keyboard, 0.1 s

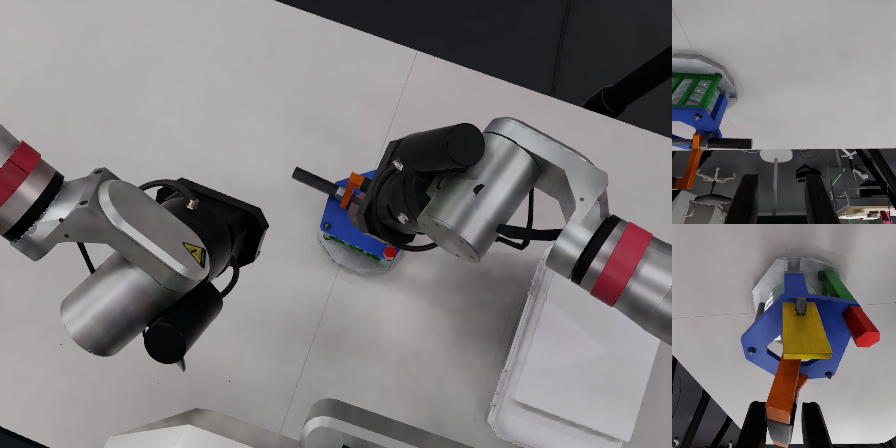R 48 899 179, -34 93 16, -42 0 -91, 23. L -122 869 157, 18 89 43, -93 2 36, 30. Camera 1067, 0 99 16, 100 0 0

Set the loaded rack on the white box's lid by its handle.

R> a1 s1 x1
